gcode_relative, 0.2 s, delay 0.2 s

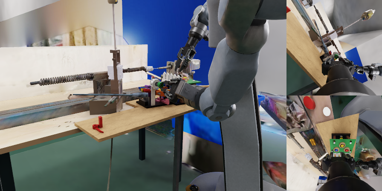R 270 -135 164, 31 41 -86, -82 57 -2, 39. L 261 101 125, 81 -58 0, -27 -38 89, 21. Camera -71 926 307, 44 -86 -25, -89 -45 0

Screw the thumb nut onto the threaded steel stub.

T2 G91 G1 X2.0 Y-1.6 Z-0.5 A0.0 B0.0 C0.0 S0.0
